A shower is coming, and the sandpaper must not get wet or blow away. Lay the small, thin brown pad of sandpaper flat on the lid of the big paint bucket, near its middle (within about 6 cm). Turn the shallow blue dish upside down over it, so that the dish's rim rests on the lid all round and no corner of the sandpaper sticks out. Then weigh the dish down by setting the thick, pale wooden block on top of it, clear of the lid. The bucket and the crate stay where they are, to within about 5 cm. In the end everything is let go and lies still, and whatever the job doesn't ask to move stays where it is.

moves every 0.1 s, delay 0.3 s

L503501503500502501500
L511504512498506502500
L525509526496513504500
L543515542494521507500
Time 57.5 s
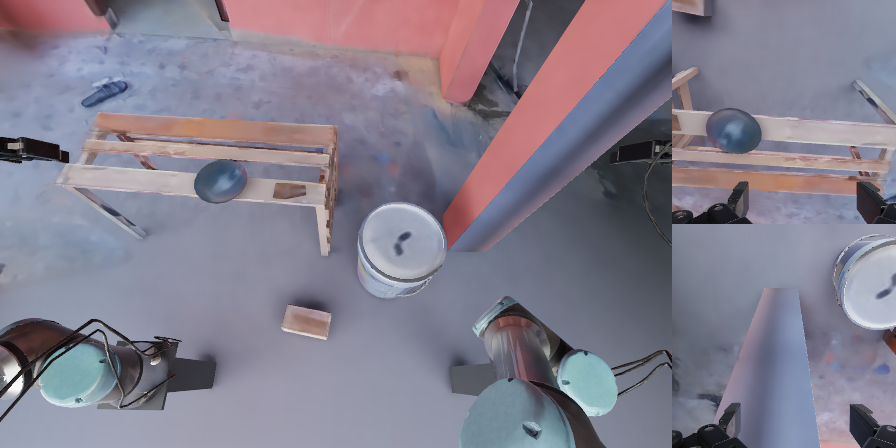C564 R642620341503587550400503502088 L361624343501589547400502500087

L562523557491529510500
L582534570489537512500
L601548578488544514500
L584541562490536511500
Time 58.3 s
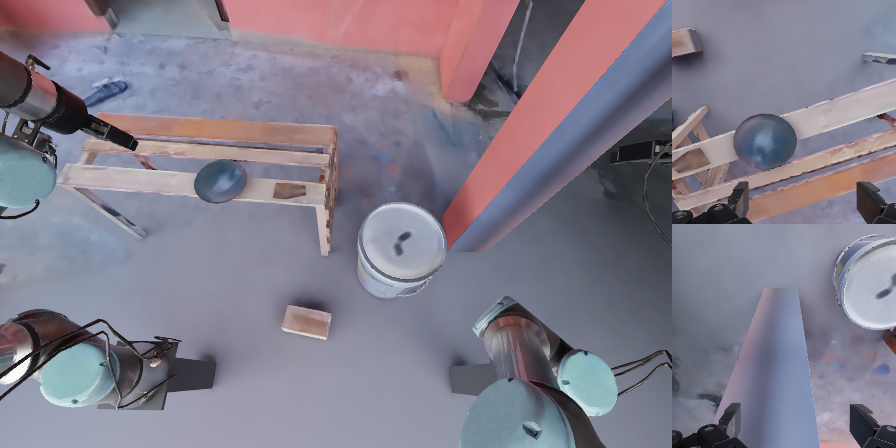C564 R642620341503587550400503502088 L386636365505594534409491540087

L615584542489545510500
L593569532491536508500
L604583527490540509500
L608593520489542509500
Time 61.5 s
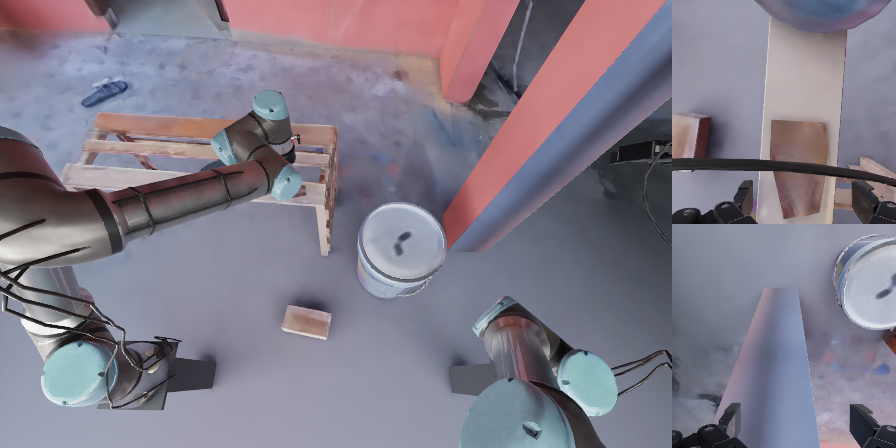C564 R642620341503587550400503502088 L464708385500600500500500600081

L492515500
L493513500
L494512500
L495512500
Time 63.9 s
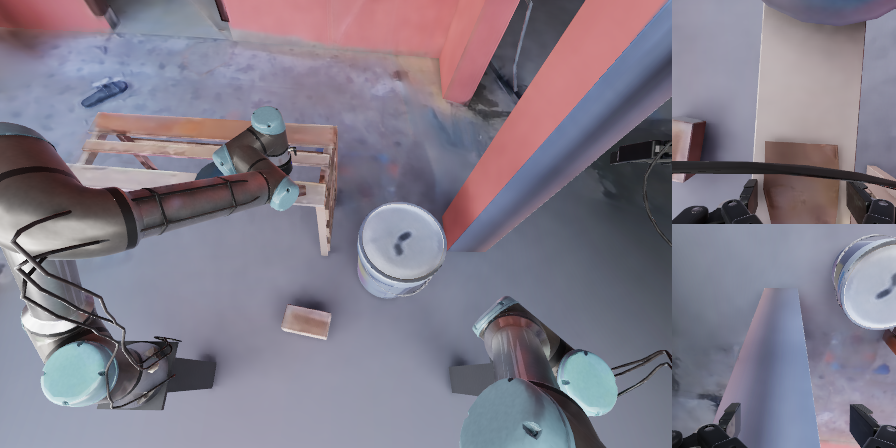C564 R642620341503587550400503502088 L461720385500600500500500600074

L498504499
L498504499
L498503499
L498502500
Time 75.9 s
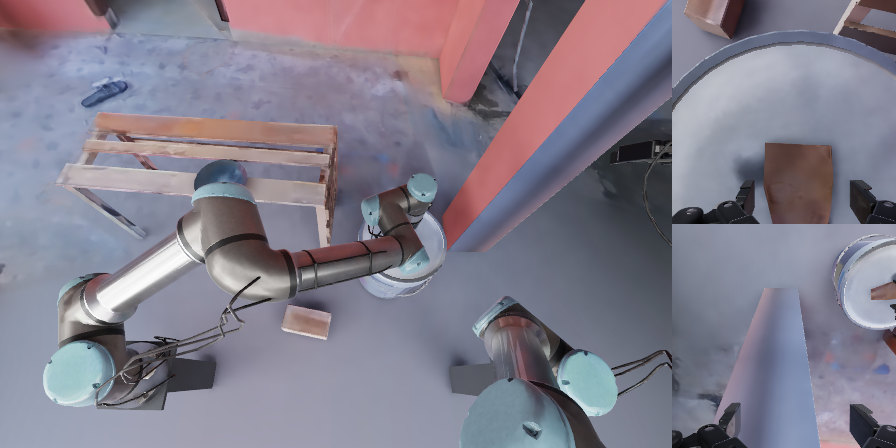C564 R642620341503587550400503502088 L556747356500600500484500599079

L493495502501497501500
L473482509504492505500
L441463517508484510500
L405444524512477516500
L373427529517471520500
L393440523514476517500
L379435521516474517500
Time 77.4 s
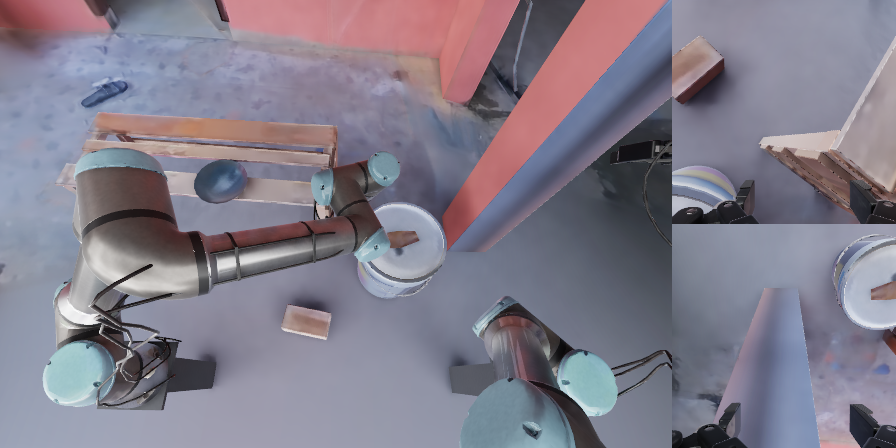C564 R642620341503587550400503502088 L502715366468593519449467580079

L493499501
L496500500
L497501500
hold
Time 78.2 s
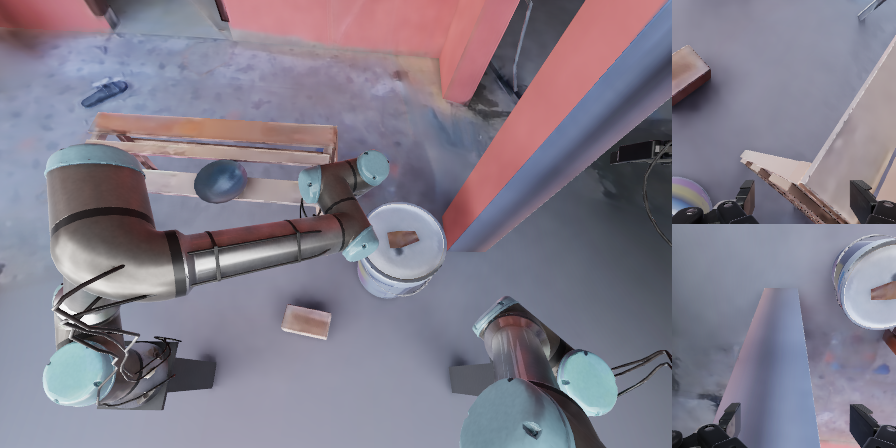C564 R642620341503587550400503502088 L494711367464591521447462575079

L402482525518484511500
L355472532526477516500
L373475527523480514500
L357471524526479515500
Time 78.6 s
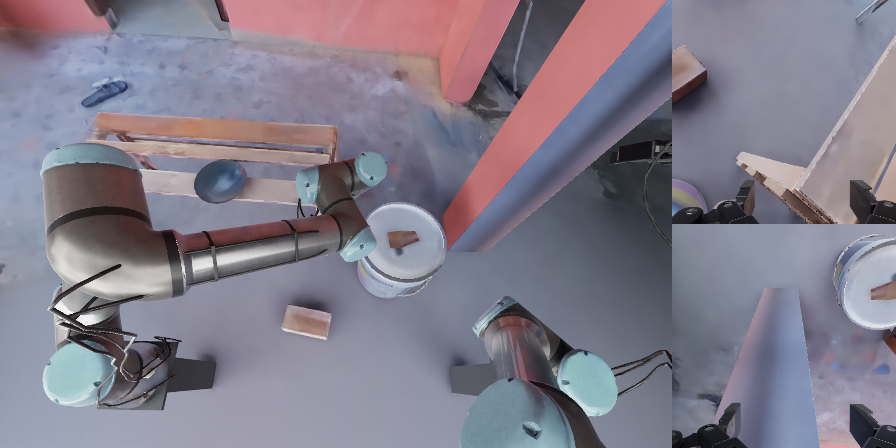C564 R642620341503587550400503502088 L489711368462590523446459573079

L396478515519485511500
L392477512521486511500
L409480508518489510500
L433485505513492507500
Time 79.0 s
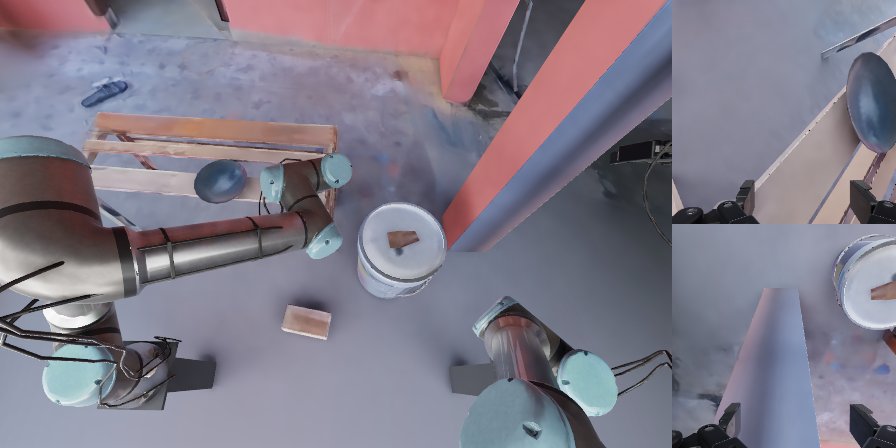C564 R642620341503587550400503502088 L458705375447579531441439553079

L456490503509495505500
L476494501505497502500
L489497501
L495499500
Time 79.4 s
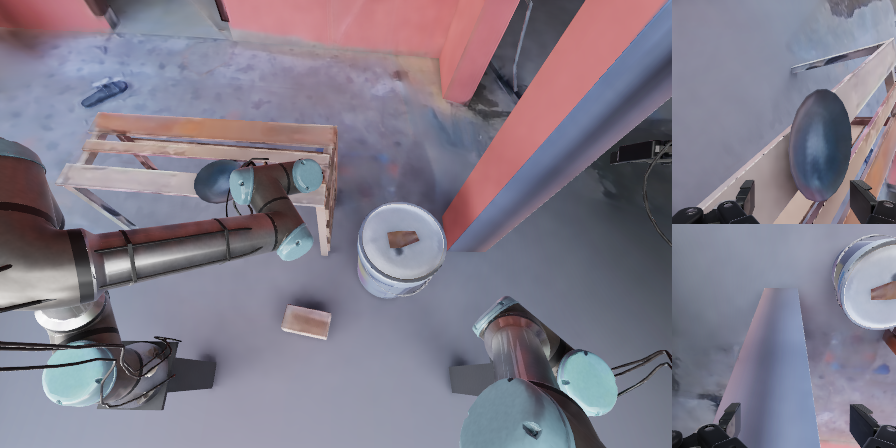C564 R642620341503587550400503502088 L435700377438569537442428537079

hold
hold
hold
hold
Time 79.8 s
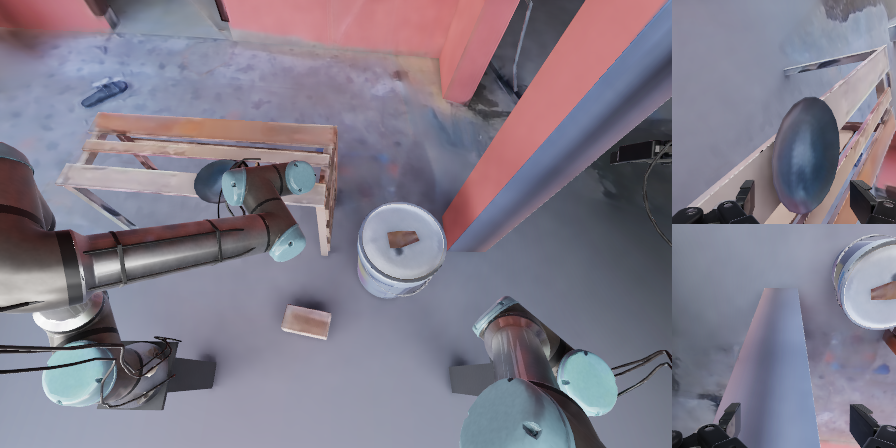C564 R642620341503587550400503502088 L431699377436567538442426534079

hold
L500506500500501500486
L499512501499501500486
L498513501499500501486
L497516501
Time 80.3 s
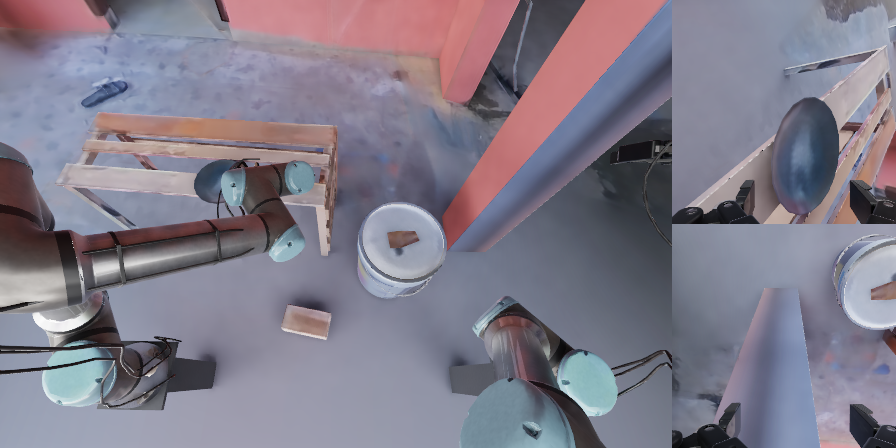C564 R642620341503587550400503502088 L431699377436567538442426533079

L497517501500500501484
L497517500500500500486
L497517500500500500472
L496517500500500500472
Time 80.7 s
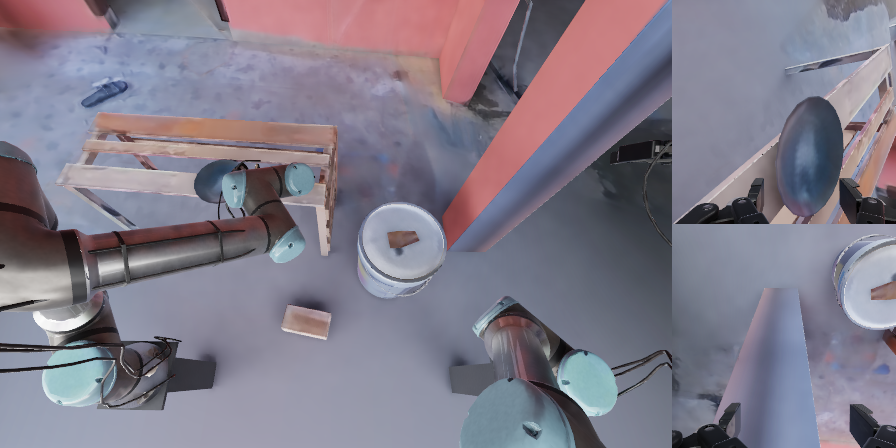C564 R642620341503587550400503502088 L431701378436567538442426534064

L496516501500500500484
L497515501500500500486
L497514501500500501487
L497512501500500501489
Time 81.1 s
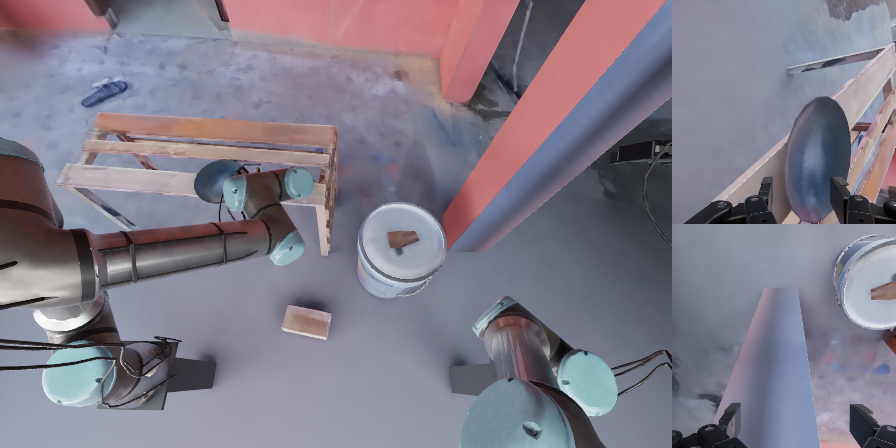C564 R642620341503587550400503502088 L430705378436567538442426534045

L497511501500500501489
L497510500499500500489
L497510500
L498509500
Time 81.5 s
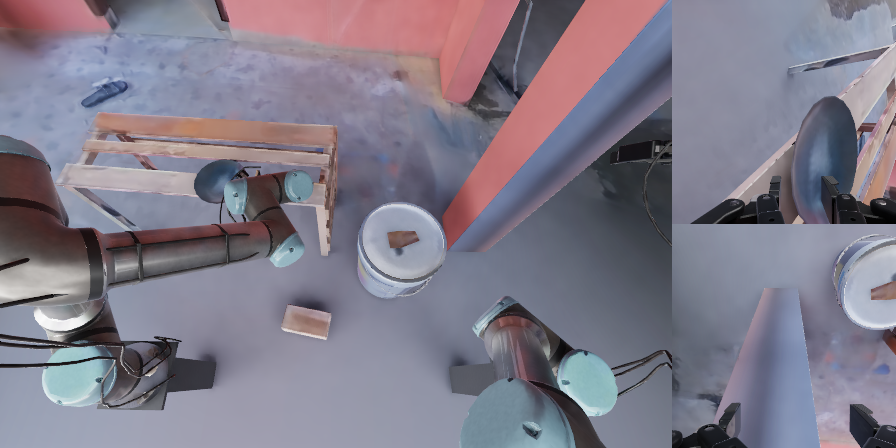C564 R642620341503587550400503502088 L429708378436567538442426534032

L498508500
L498507500
L498507500
L498506500
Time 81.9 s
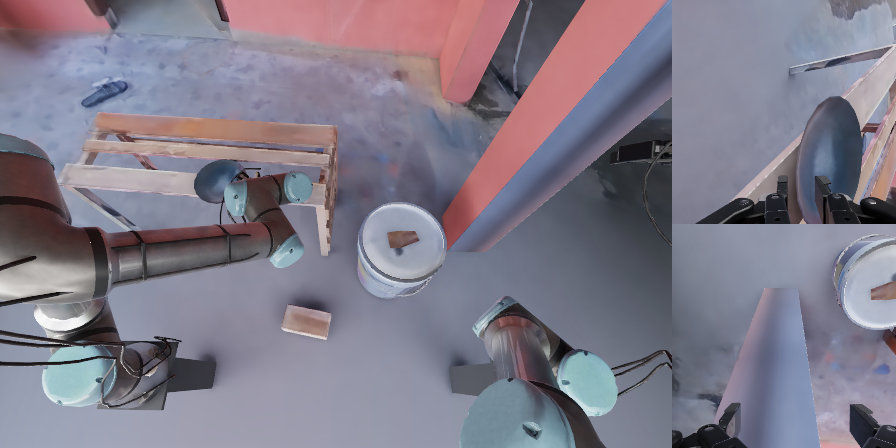C564 R642620341503587550400503502088 L429710378436567538442426534026

L498506500
L498506501
L498506501
L498505501
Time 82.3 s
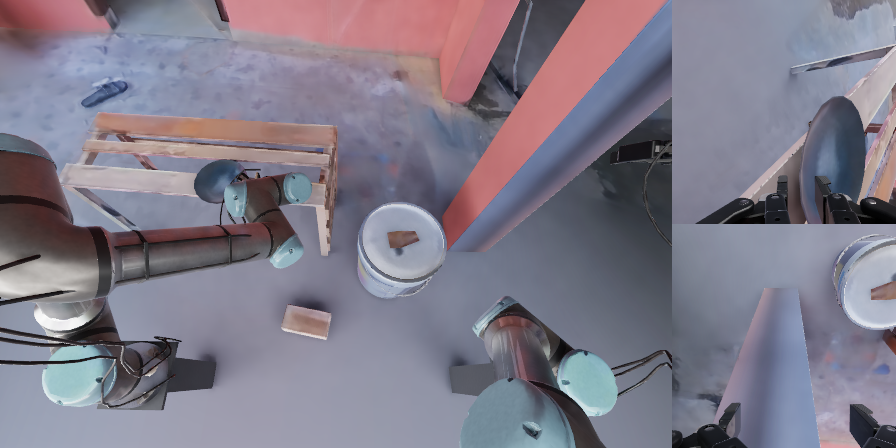C564 R642620341503587550400503502088 L428712378436567537442426534026

L498505500
L498505500
L498505500
L498505501
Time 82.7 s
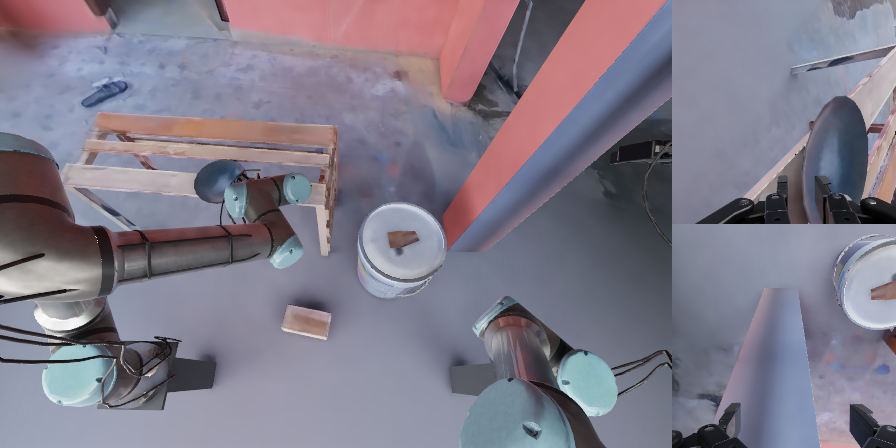C564 R642620341503587550400503502088 L428713379436567537442426534026

L498505501
L499505501
L499504500
L499503500
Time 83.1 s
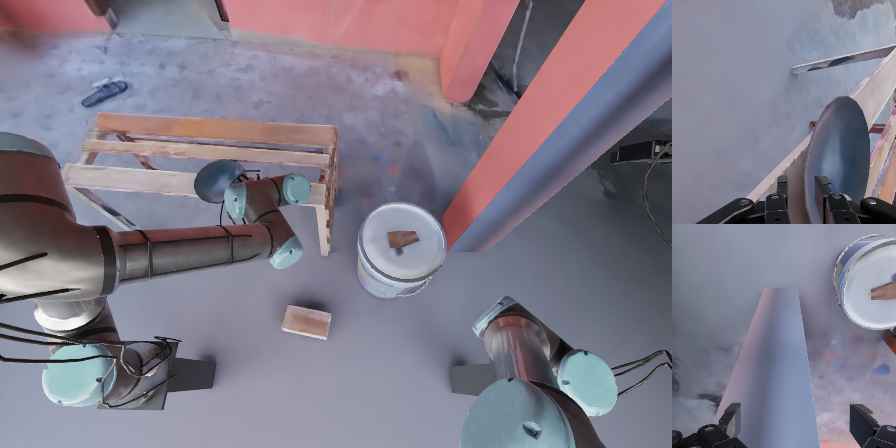C564 R642620341503587550400503502088 L428714379436567537442426534026

L499502500
hold
hold
L496502502
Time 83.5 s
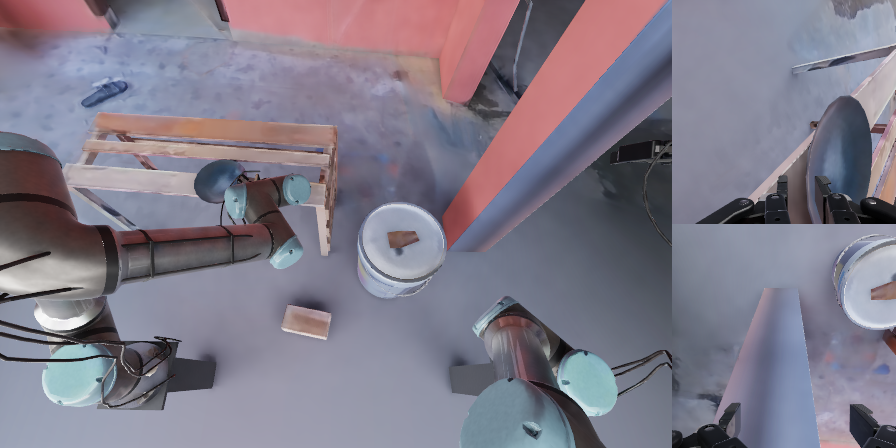C564 R642620341503587550400503502088 L428714379436567537442426534026

L493502503
L491502505
L491501505
L491501505
L492501505
L492500505
L493500505
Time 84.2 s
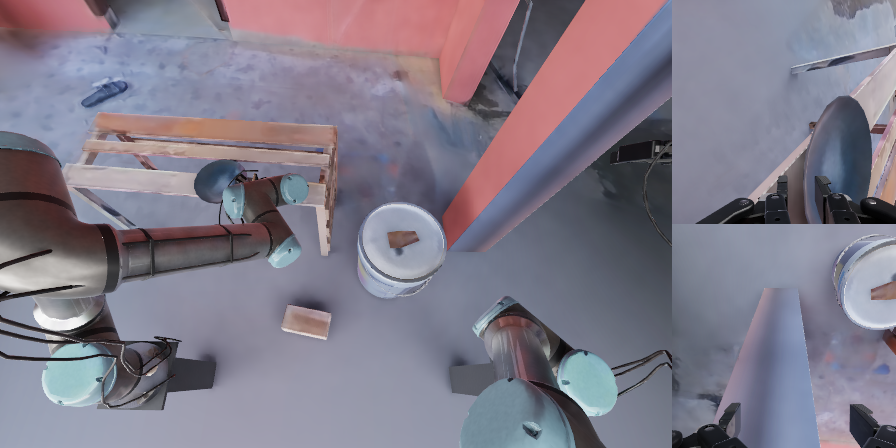C564 R642620341503587550400503502088 L426715380436567537442426534026

L493500504
L493500504
L494499504
L494499503
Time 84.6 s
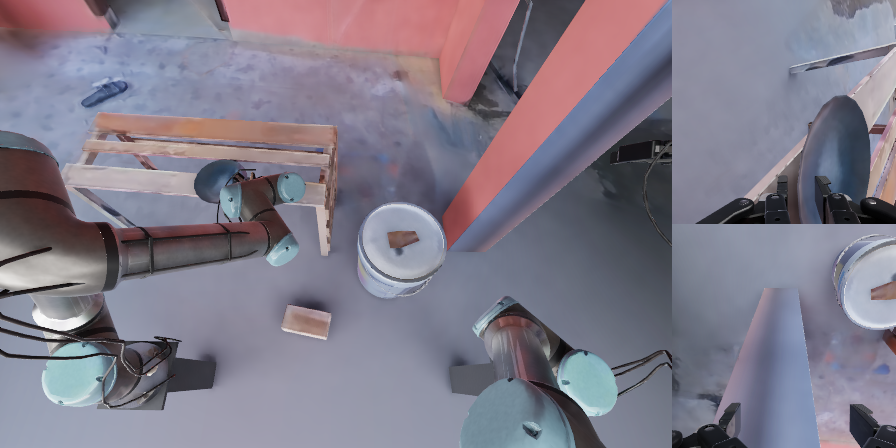C564 R642620341503587550400503502088 L424715381436567537442426534026

L495499503
L496499503
L497499502
L497498502
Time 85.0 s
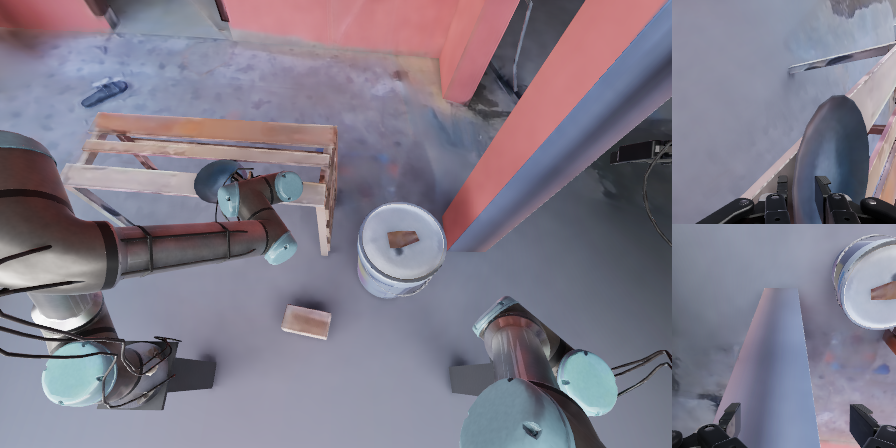C564 R642620341503587550400503502088 L422715382436567537442426534026

L497498502
L497498502
L497498503
L497499503
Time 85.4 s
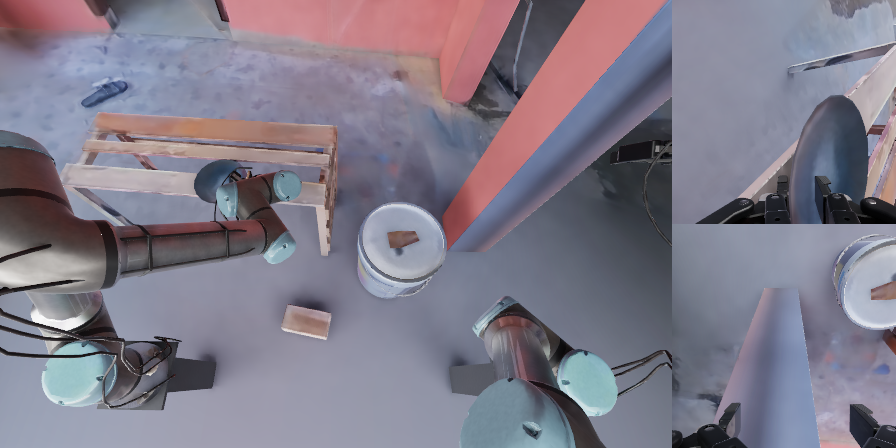C564 R642620341503587550400503502088 L421715382436567537442426534026

L497499503
L497499502
L496499502
L496499502
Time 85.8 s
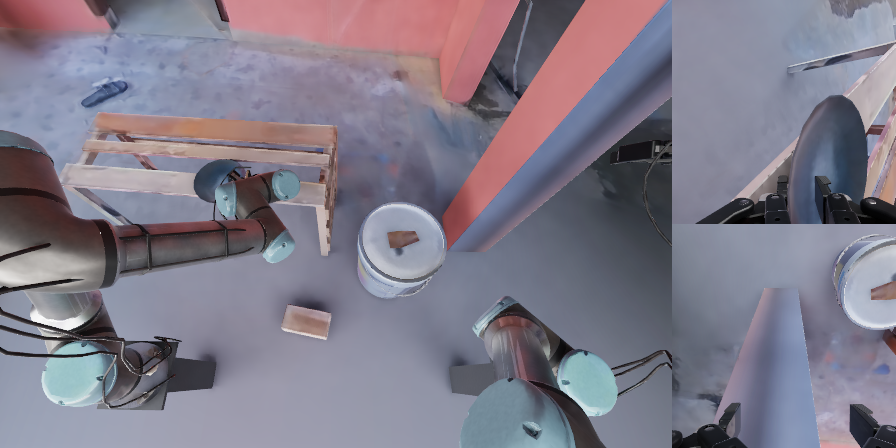C564 R642620341503587550400503502088 L420715383436567537442426534026

L497499502
L498498501501500500474
L499498501501500500474
L500498501501500500474
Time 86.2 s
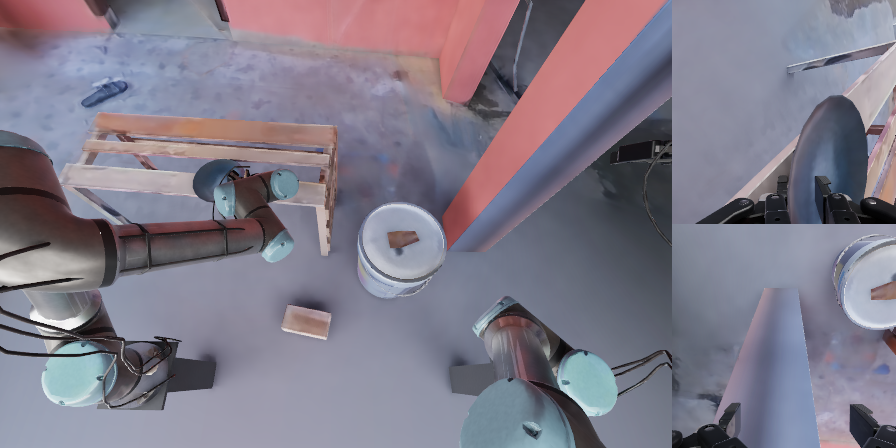C564 R642620341503587550400503502088 L419715383436567537442426534026

hold
L501499500500500500488
L501500500500500500495
L501500500500500500495
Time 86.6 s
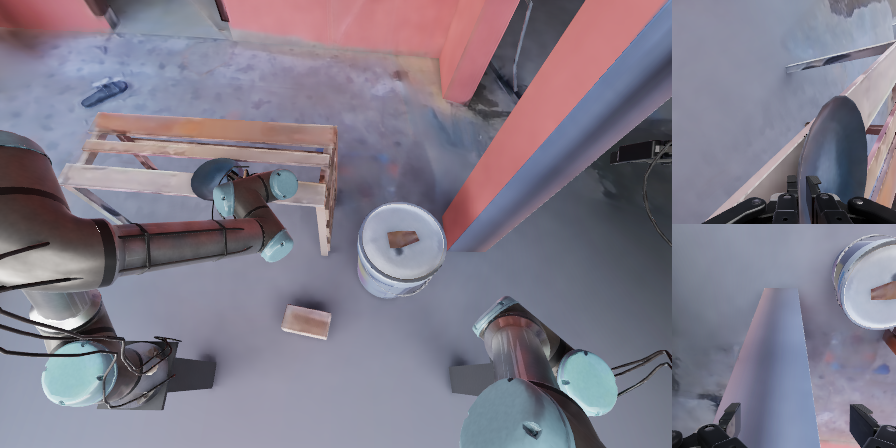C564 R642620341503587550400503502088 L419715384436567537442426534008

L501500500500500500495
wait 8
L508495502503500498495
L532478508510498490495
L567452514521495480495
L602420518531492467495
L590428515527493471495
L608407511531490462495
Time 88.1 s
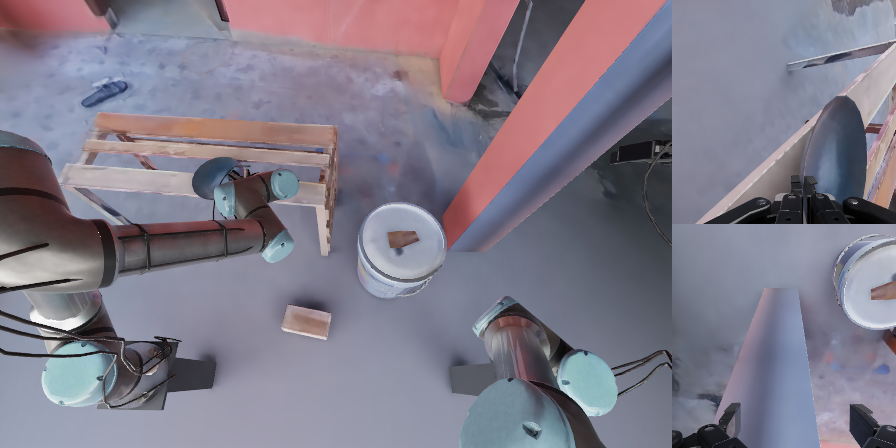C564 R642620341503587550400503502088 L422714384437567539440426531005

L580428506522493471495
L594408501525491463495
L599395494525490458495
L579412494520492466495
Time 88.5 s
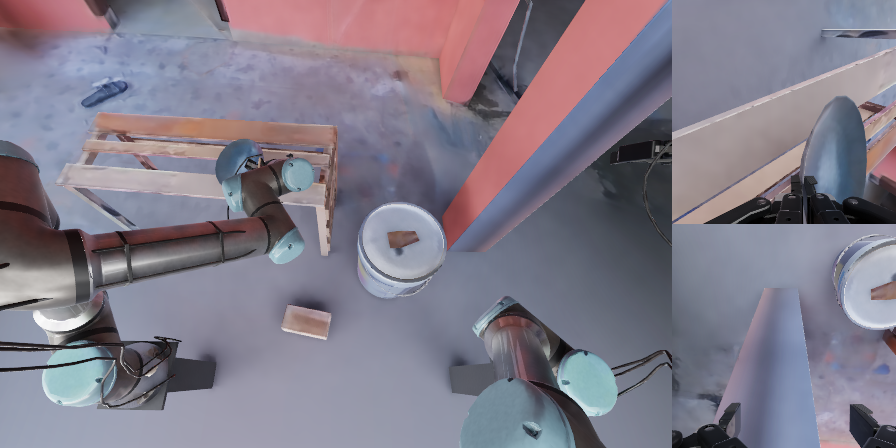C564 R642620341503587550400503502088 L444696388452570552422439511005

L575411490519492465495
L557427490514494472495
L540447492510495480495
L525465494506497487495
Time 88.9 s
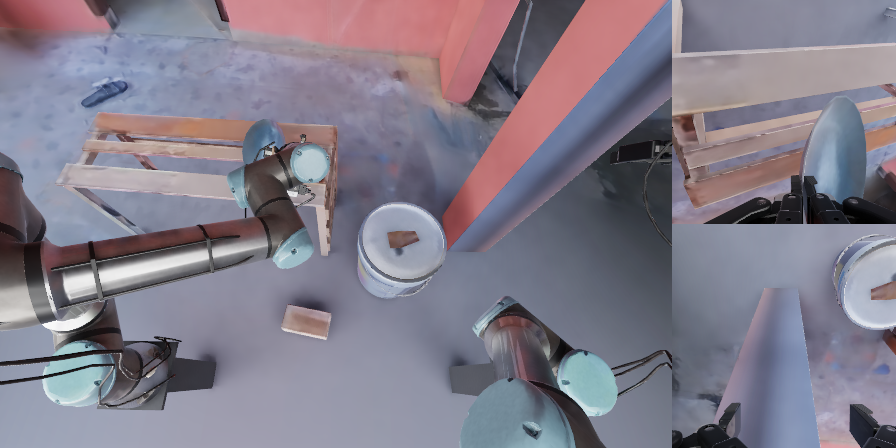C564 R642620341503587550400503502088 L466675388469571563407464495005

L513480497503498493495
L506489498502499496495
L502494499
L501496500
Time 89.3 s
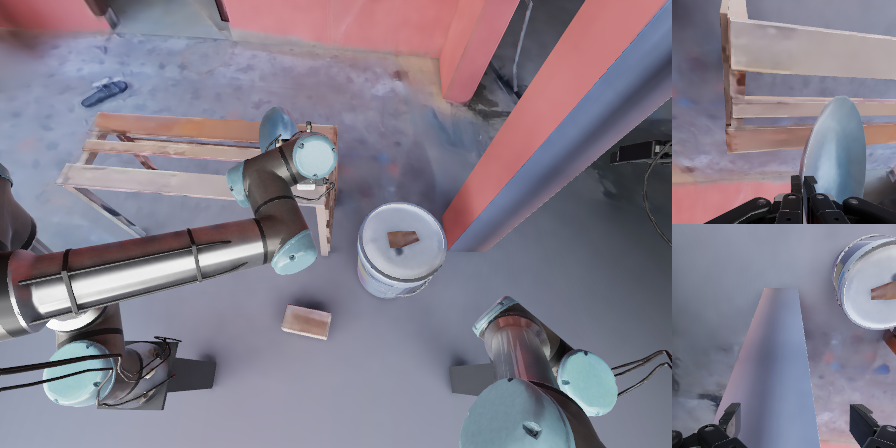C564 R642620341503587550400503502088 L477661386479570569402483488005

L500497500
hold
hold
hold
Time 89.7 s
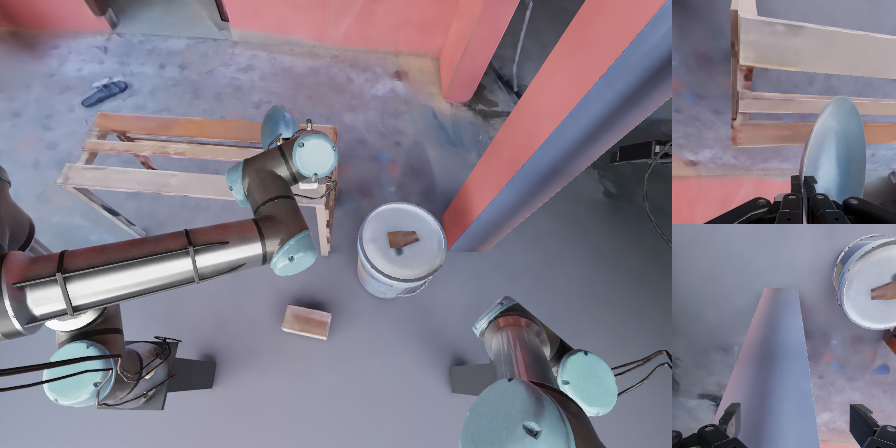C564 R642620341503587550400503502088 L479659386481569569402485487005

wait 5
L503502500
L512505501501499497495
L525510502503498492495
L543515502505497486495
L560521501507496480495
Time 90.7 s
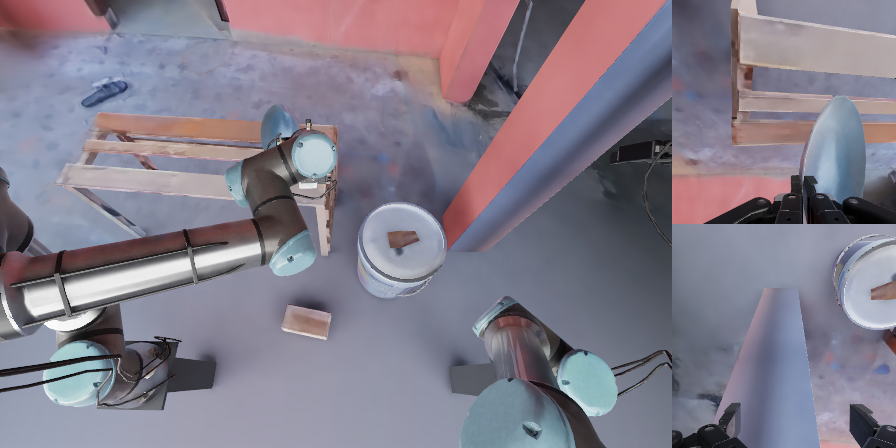C564 R642620341503587550400503502088 L478659386481569570402486487005

L575528500508495475495
L587534497509494470495
L597539493510494465495
L603543488509493461495
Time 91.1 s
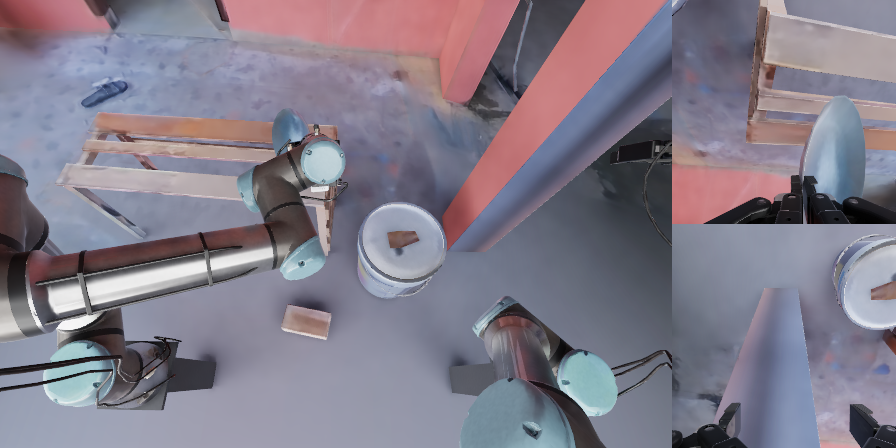C564 R642620341503587550400503502088 L487663386486568572401496485005

L606547482509493458495
L605550476507493455495
L602553470506493453495
L596554464504493452495
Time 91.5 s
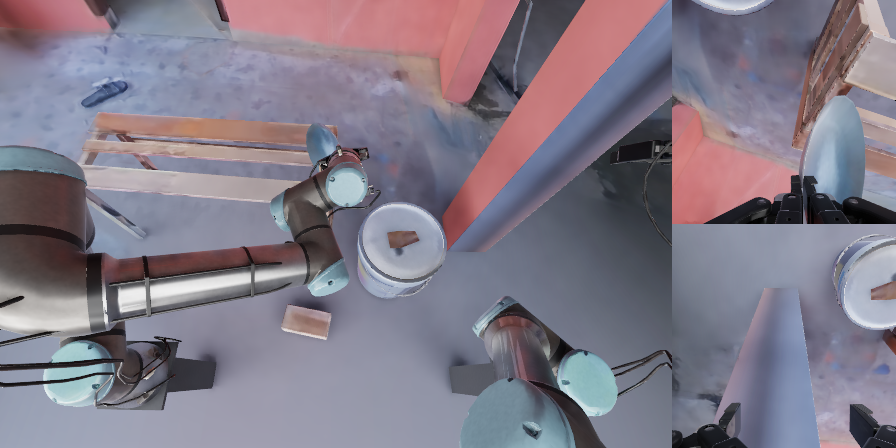C564 R642620341503587550400503502088 L509672385500564577405524481005

L588555459502494452495
L579554456500494452495
L568552454499495454495
L558550454498496456495
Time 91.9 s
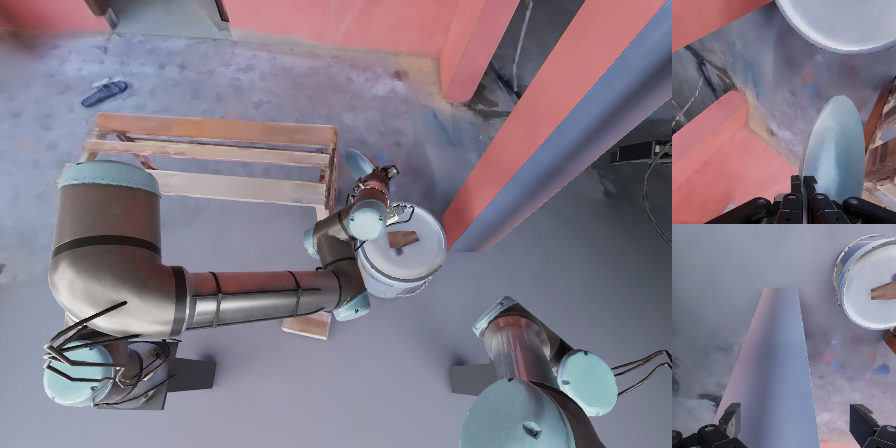C564 R642620341503587550400503502088 L534684379519556581422558478005

L547546456497497460495
L537542459496498464495
L529536464496499469495
L521529470497499475495
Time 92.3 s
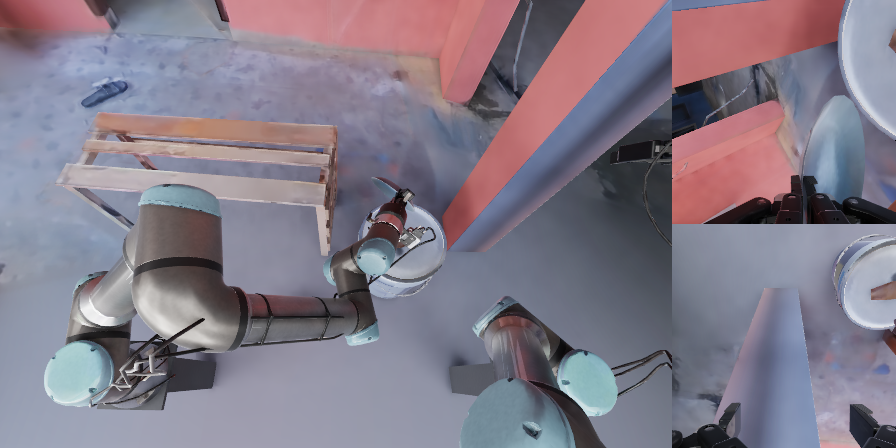C564 R642620341503587550400503502088 L551697368535546582451583475005

L514521478497499482495
L509513485498500488495
L505508491499500493495
L503504495499500496495
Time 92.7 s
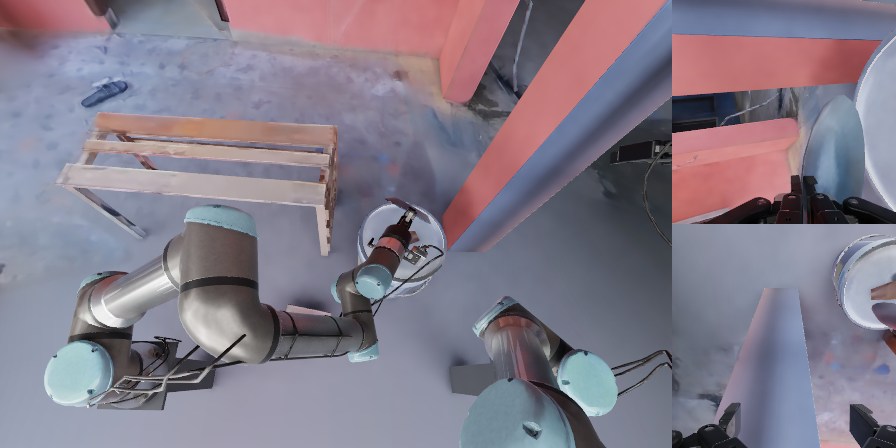C564 R642620341503587550400503502088 L559706360545537581475592472005

L502502498
L502501499
L502501499
hold
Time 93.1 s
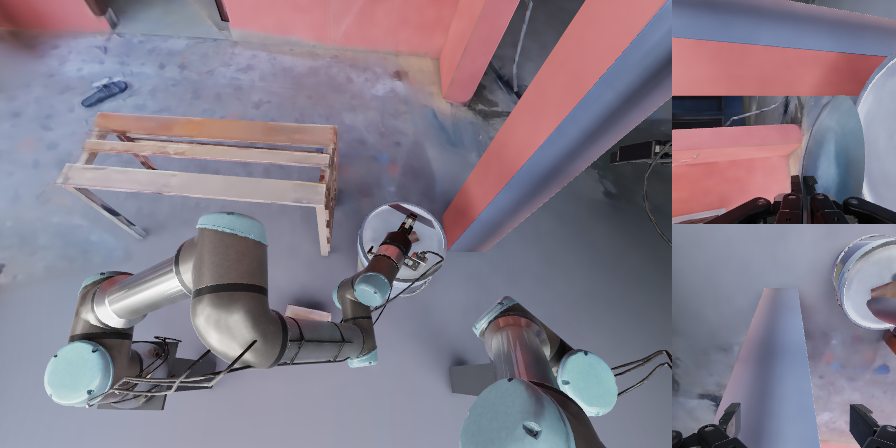C564 R642620341503587550400503502088 L560708357547535581482594471005

hold
hold
hold
hold
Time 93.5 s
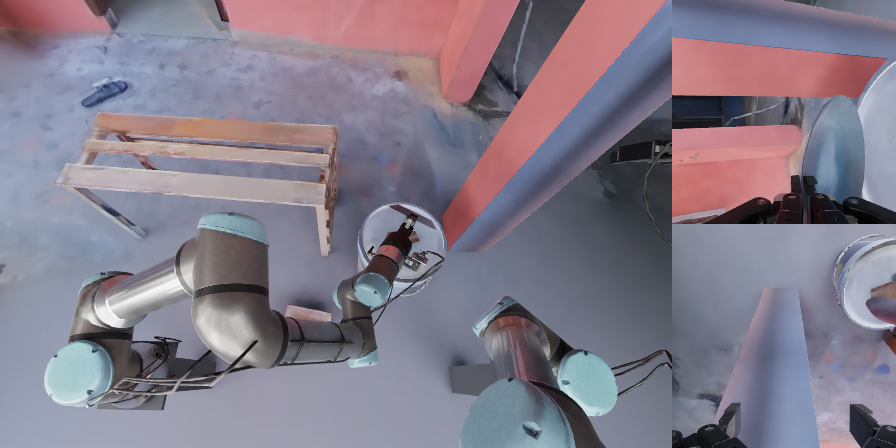C564 R642620341503587550400503502088 L560709357548535581483594470005

hold
L500505500
L501511499
L501513499
L502517498
L502519497
L502517498
L499514495500500500514
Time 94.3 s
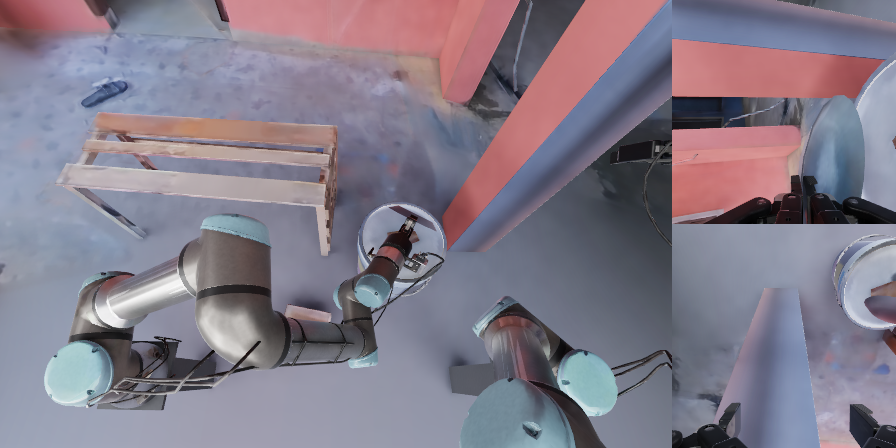C564 R642620341503587550400503502088 L561711356548535581482594470005

L497511493499500501511
L494511489498500501519
L491513486497500502519
L492510488497500502509
